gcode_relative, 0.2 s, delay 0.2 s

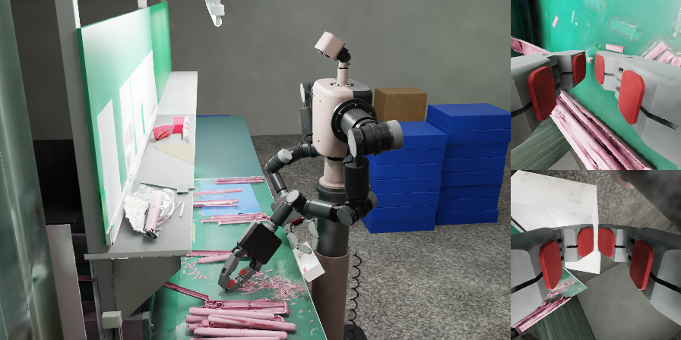R 108 88 15, -33 69 -65, -87 4 48, 9. L 478 310 18, 65 33 -68, -65 -22 -73, 23. Camera 533 1834 1027, -10 -93 -34, -99 11 0

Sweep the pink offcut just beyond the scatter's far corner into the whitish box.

T1 G91 G1 X0.0 Y0.0 Z0.0 A0.0 B0.0 C0.0 S8.8
T2 G91 G1 X1.9 Y-4.2 Z0.0 A0.4 B-0.6 C-0.8 S22.5
